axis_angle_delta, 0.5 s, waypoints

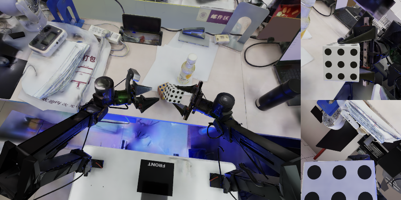R 303 -39 182, 38 91 -13, -69 19 -70, 57. L 283 50 205, 32 -93 -18, -72 -36 59, 88. Camera 22 41 785, 37 2 -93, 11 -99 2

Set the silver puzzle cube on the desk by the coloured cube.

right position: -0.2 0.4 1.1; rotation: 0.61 -0.68 0.41 3.0; gripper: 4.0
left position: 0.0 -0.1 0.1; rotation: -0.22 -0.94 0.25 0.4
